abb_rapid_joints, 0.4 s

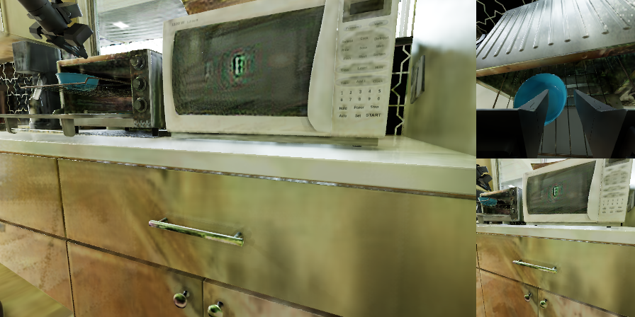R joints 30 84 72 -26 10 24, 390 191 245, 76 24 -60, 12 -97 -22, 32. Camera -45 -595 57, 86 49 -16, 49 -87 0
MoveAbsJ [30.0,84.1,72.2,-25.7,10.2,24.2], vmax, fine, tool0;
g_MoveTo 32.5;

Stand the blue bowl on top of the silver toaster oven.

MoveAbsJ [31.2,86.1,68.3,-20.4,13.8,26.8], vmax, fine, tool0;
g_MoveTo 29.6;
